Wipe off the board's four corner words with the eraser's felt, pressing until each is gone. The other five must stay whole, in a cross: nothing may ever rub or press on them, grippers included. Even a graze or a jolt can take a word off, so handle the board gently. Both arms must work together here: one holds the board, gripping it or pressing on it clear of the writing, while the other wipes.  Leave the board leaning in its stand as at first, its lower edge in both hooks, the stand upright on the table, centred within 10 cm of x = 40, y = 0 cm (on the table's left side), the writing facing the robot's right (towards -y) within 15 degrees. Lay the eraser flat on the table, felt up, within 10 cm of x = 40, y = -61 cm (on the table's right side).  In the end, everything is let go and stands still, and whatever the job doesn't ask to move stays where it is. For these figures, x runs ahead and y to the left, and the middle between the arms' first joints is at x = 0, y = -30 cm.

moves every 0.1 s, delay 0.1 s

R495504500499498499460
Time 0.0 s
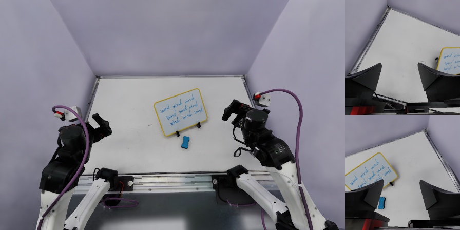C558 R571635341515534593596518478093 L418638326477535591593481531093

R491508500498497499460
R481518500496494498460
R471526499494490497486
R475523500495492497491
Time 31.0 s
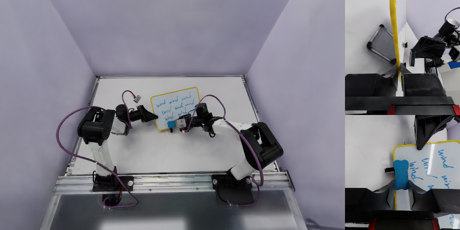C558 R505690355412546513483445581033 L478688368593506537528422443006

R490480512507495508490
R490478511507495508490
R490477510507496508490
R490475510507496508490
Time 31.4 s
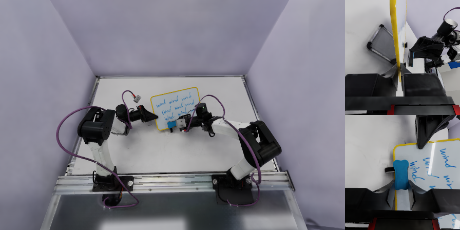C558 R505691356412547513483445582033 L478688368593506537528422443006

R490476510507496508490
R491476509507496507490
R492479508506496507490
R495486505504497505490
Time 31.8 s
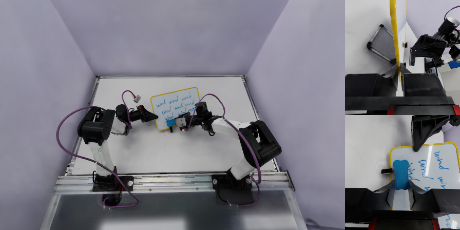C558 R503687357411543513484441579033 L478688368593506537528422443006

R498493501502498503490
hold
hold
R500502499
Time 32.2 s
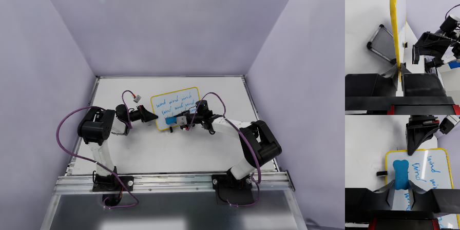C558 R502684358409539512484438577033 L478688368593506537528422443006

R501502500
R501502500
R501502500
R501502500
R501502500
R501502500
R501502500
R500505502
R500507505
R498513511501501500490
R497516516
R496513518504501501490
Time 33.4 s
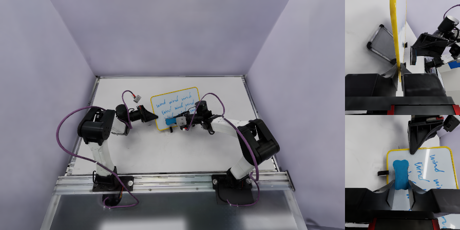C558 R502688359409540511483440578033 L478688368593506537528422443006

R495508518504500502490
R495502515505500502490
R495499514505500502490
R494498509504500502490
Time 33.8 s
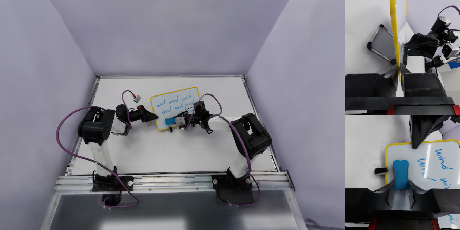C558 R501693362409540512484440578033 L478688368593506537528422443006

R493499507503500501490
R489500502
R486502500
R486502499
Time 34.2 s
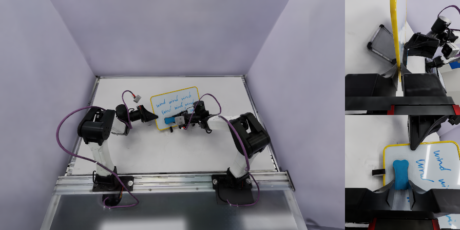C558 R500692363408538512484438577033 L478689368592506538528423443006

R487503498
R498502503
R507500507499503499490
R510500508499503499490
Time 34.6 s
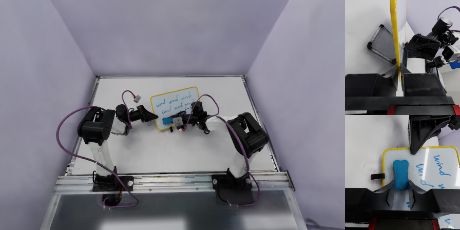C558 R498692363408538512483436575033 L478689368592506538528423443006

R511500508
R505501504
R498502500
R492503496
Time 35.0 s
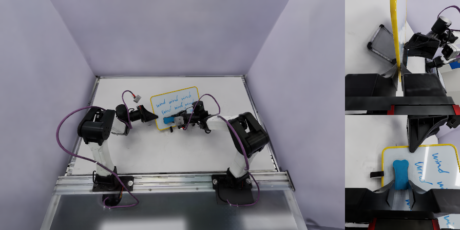C558 R499692364408537512484436575033 L478689368592506538528423443006

R489502493499503499490
R489496488499503499490
R493491484498502499490
R500485480498502499490
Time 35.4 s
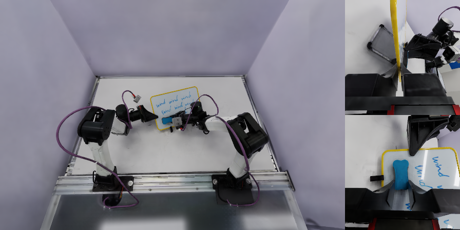C558 R496692362408537512484436575033 L478689368592506538528423443006

R505478477
R505474478498502499490
R503475479497502499490
R498475494495502498490
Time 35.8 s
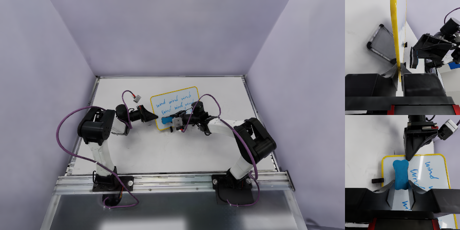C558 R497684359408536514485433573033 L478689368592506538528422444006

R493474507494501497490
R487467524495501497490
R483462533496501498490
R485473533494501497490
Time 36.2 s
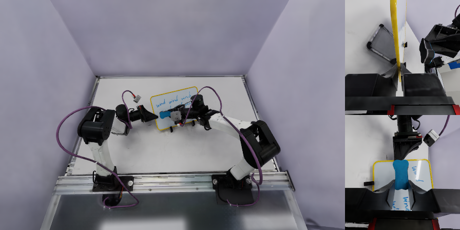C558 R493671364407535515486432572033 L478689368592506538528422444006

R488484531492501496490
R493498521492501496490
R497507513493500496490
R500513505494500497490
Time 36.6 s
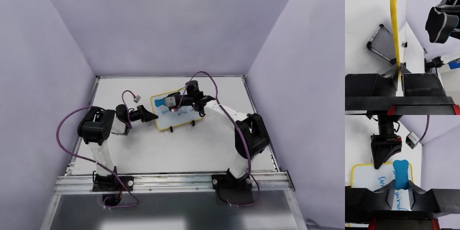C558 R488663375408536515486433573033 L478689368592506538528422444006

R500513504495500498490
R499507504497499499490
R499504505
R498503505
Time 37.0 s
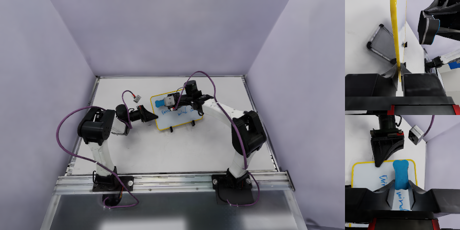C558 R488667376409538514485437576033 L478689368592506538528422444006

R498504503
R499504501
hold
R499498500
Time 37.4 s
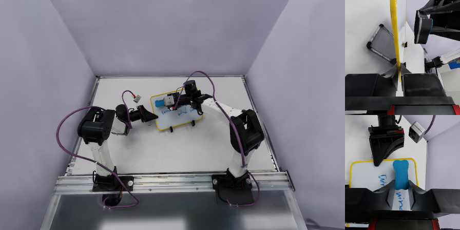C558 R488669378409539514485437576033 L478689368592506538528422444006

R499497500
R499497500
R499498500
hold
hold
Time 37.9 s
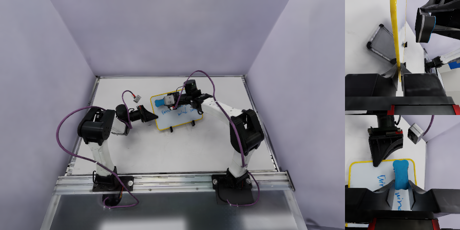C558 R488668378409538513485437576033 L478689368592506538528422444006

R500502499
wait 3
R499503502
R498506504
R496511509
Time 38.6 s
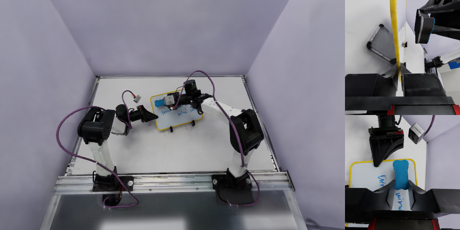C558 R487669378409538513484437576033 L478689368592506538528422444006

R495515512500499500490
R495513514
R495509514
R496502511503499502490
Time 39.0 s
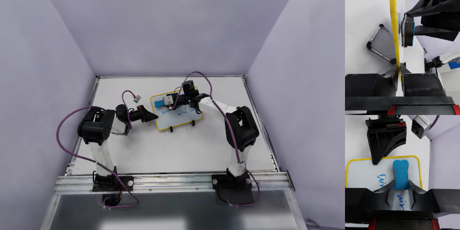C558 R487674381409540511483440578033 L478689368592506538528422444006

R495498510503500502490
R495497510503500501490
R494497511503501501490
R493496512503502500490
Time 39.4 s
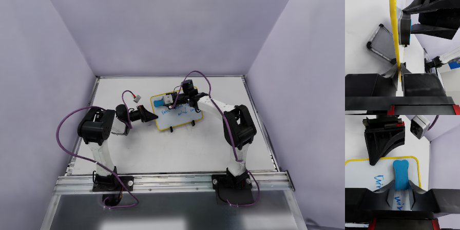C558 R485674382408539509482439577033 L478689368593506538528422444006

R492496511
R495498509
R499502506500503499490
R504509500500503498490
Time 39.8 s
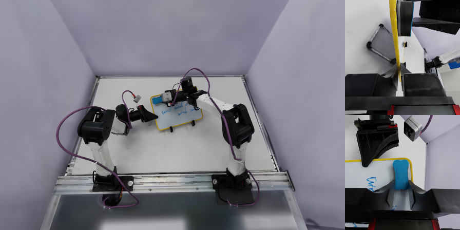C558 R483671385408537510483437576033 L478689368592506538528422444006

R508512497500503498490
R508512497500503498490
R508512497499503498490
R504509499499503497490
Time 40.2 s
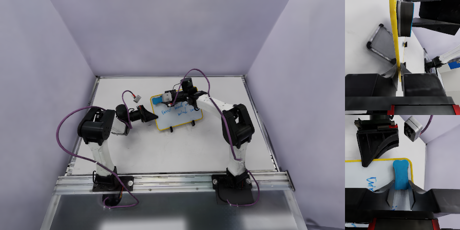C558 R483672385407536510483436575033 L478689368593506537528422444006

R500506501498503497490
R498500503498503497490
R497495505498503497490
R498486504499503497490
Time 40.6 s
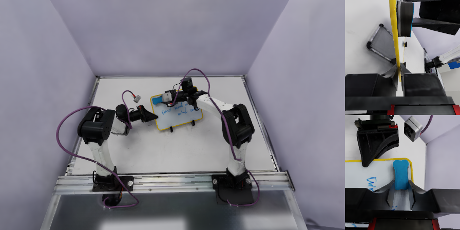C558 R483671385407536510483437575033 L478689368593506537528422444006

R499481500499503498490
R501478495499502498490
R501474492499502498490
R503467492
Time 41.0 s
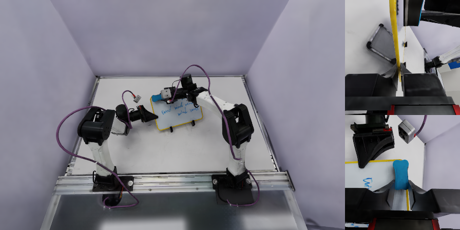C558 R483667386408538510483438576033 L478689368593506537528422444006

R505460491
R519464493
R533470495502502500490
R545480498502502500490
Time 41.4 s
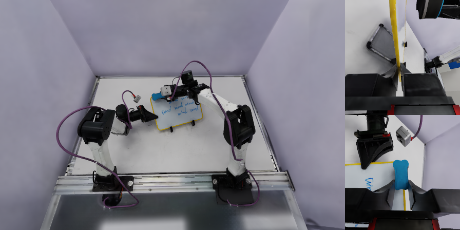C558 R484661385408539510482439577033 L478689368593506537528422444006

R552490500
R545499496
R541504492500498499490
R540504491
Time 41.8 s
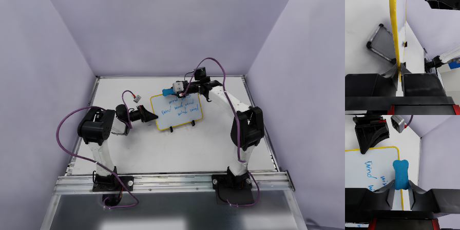C558 R500658389409539515486438577033 L478689368593506537528422444006

R536502489
R539500490
R541500490500498500490
R538501489
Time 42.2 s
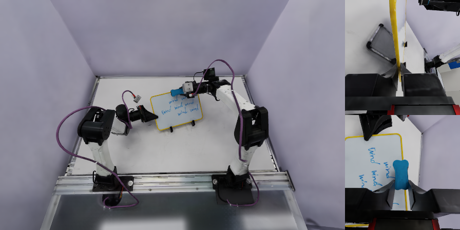C558 R512661391409539515486437577033 L478689368593506537528422444006

R535501488
R529501488500497500490
R524500489500496500490
R518499490500496501490
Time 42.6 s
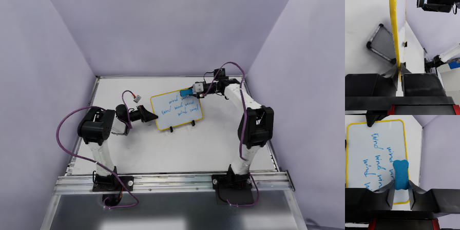C558 R525663391410540516486438577033 L478689368593506537528422444006

R510500494500496501490
R505504497499497502490
R501509498498497501490
R500511499498498501490
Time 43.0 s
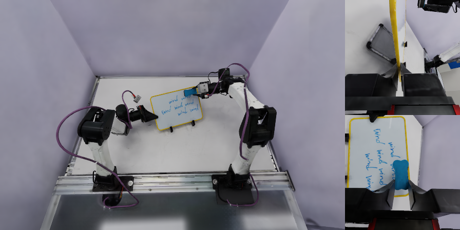C558 R529662391410540515484436575033 L478689368593506537528422444006

R499509499
R498506500
R498506501
R497506502
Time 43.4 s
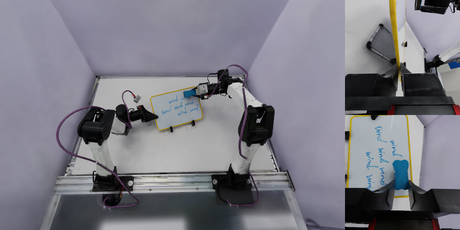C558 R529665392410541514483437576033 L478689368593506537528422444006

R498504501
R498501501
R498498500
R498498500
